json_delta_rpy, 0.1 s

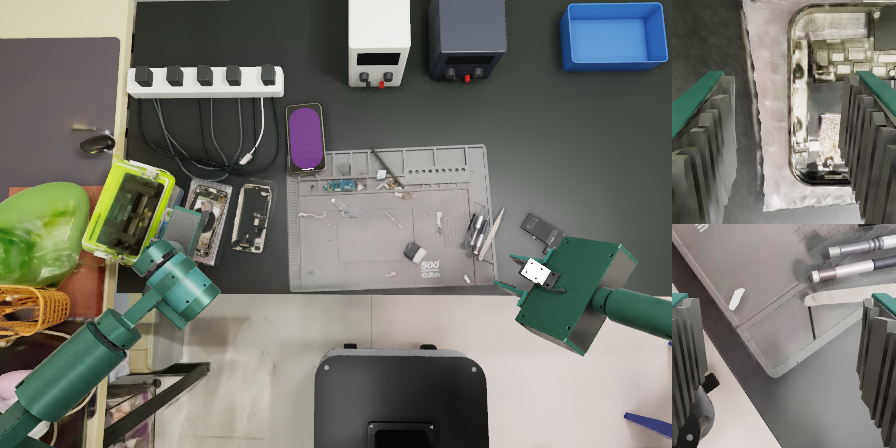R 429 -137 121, 22 34 -91, 84 -55 0, 44. L 466 453 47, 7 26 -96, 96 -29 0, 30. Camera 421 140 814, 13 3 -99, 1 -100 -3

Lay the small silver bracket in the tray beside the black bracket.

{"right": {"position": {"x": 0.4, "y": -0.1, "z": -0.2}}, "left": {"grip": 0.36}}
